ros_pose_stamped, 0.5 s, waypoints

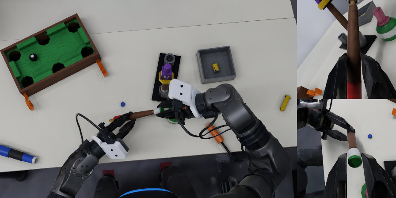R 264 -53 131, 6 82 -56, 95 -22 -23, 15. L 262 28 79, 63 -77 -11, -64 -43 -64, 18. Camera 75 -3 946, 26 -3 -96, -10 -100 0
right_pose: {position: {x: 0.2640, y: -0.0531, z: 0.1309}, orientation: {x: -0.724, y: -0.508, z: -0.294, w: 0.362}}
right_gripper: {position: 0.0153}
left_pose: {position: {x: 0.2621, y: 0.0284, z: 0.0786}, orientation: {x: 0.522, y: -0.531, z: 0.665, w: 0.063}}
left_gripper: {position: 0.0178}

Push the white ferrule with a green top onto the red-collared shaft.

right_pose: {position: {x: 0.2639, y: -0.0443, z: 0.1244}, orientation: {x: -0.724, y: -0.510, z: -0.292, w: 0.362}}
right_gripper: {position: 0.0000}
left_pose: {position: {x: 0.2623, y: 0.0279, z: 0.0797}, orientation: {x: 0.520, y: -0.531, z: 0.667, w: 0.064}}
left_gripper: {position: 0.0000}
